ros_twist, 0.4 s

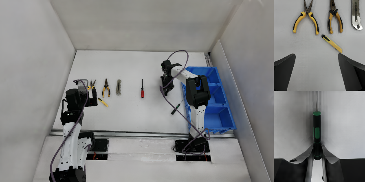R 383 -177 14, 10 2 -99, 7 -100 -1, 16. L 245 325 167, 83 1 -56, 1 -100 0, 88. Camera -165 34 972, 50 0 -87, 1 -100 1

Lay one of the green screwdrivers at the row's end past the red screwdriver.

right_twist: {linear: {x: 0.000, y: 0.000, z: 0.020}, angular: {x: -0.01, y: 0.00, z: 0.01}}
right_gripper: {position: 0.031}
left_twist: {linear: {x: 0.000, y: 0.000, z: 0.000}, angular: {x: 0.00, y: 0.00, z: 0.00}}
left_gripper: {position: 0.089}
